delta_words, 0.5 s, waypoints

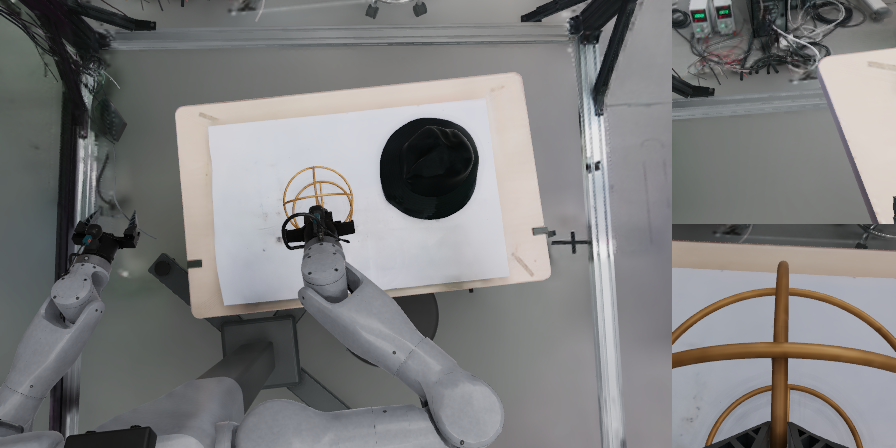R -39 1088 137, -7 77 63, 99 -2 13, 5. L -533 1216 140, 2 59 81, 100 3 -5, 83. Camera 1391, 0 100 10, 100 0 0

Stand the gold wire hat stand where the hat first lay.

R left 110 down 24 away 48 cw 1 tipleft 1 close 5
